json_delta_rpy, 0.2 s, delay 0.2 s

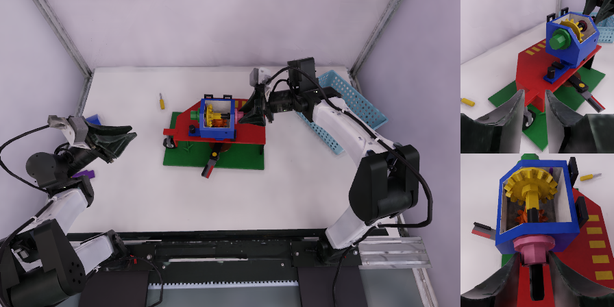R 362 -62 224, 9 95 -31, 100 -7 6, 30. L 290 249 250, 62 -77 14, -78 -63 0, 20. Camera -89 -10 837, 47 -2 -88, -2 -100 1

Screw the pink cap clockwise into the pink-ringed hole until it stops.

{"right": {"position": {"x": 1.7, "y": 0.1, "z": -0.9}, "rotation": {"roll": 0.2, "pitch": 8.6, "yaw": 0.3}, "grip": 0.00}, "left": {"grip": 0.22}}
